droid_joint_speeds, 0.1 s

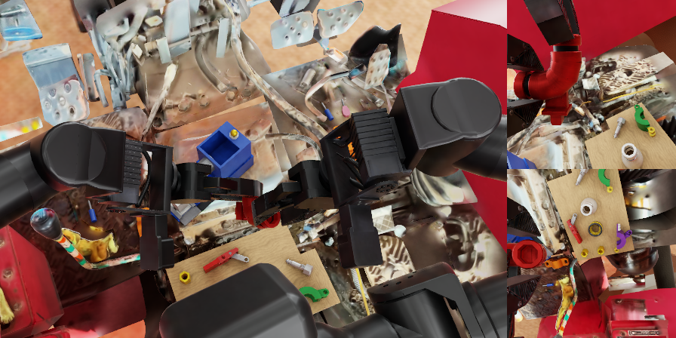R joints -21 -112 -10 -142 -28 -25 58, 251 -126 426, 18 45 -87, 19 86 48, 47. L joints 39 153 53 -110 -4 -36 -3, 317 -114 394, -8 -73 -68, 45 58 -68, 36. Camera 7 4 1167, 41 -16 -90, -38 -93 0

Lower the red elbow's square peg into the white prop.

[0.19, -0.05, -0.07, -0.07, 0.13, 0.09, -0.16, 0.55, 0.00, 0.00, 0.00, 0.00, 0.00, 0.00, 0.00, 1.00]
